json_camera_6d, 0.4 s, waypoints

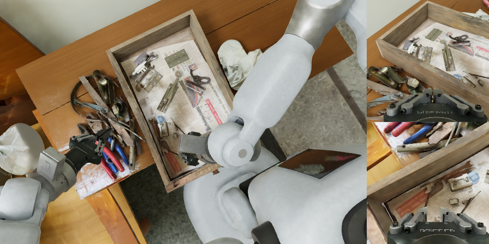R -11 84 856, -38 10 92, 12 -98 16, 22. L -202 22 766, 37 -47 80, 85 52 -9, 4. Camera 906, 0 -17 -99
{"right": {"position": [-0.011, 0.084, 0.856], "rotation": [-0.916, -0.173, -0.362, 0.122, -0.979, 0.160], "gripper": 0.022}, "left": {"position": [-0.202, 0.022, 0.766], "rotation": [0.375, -0.714, -0.591, 0.851, 0.518, -0.086], "gripper": 0.004}}

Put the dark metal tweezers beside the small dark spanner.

{"right": {"position": [-0.014, 0.097, 0.875], "rotation": [-0.909, -0.197, -0.367, 0.146, -0.976, 0.163], "gripper": 0.022}, "left": {"position": [-0.202, 0.022, 0.766], "rotation": [0.375, -0.715, -0.590, 0.851, 0.518, -0.086], "gripper": 0.004}}
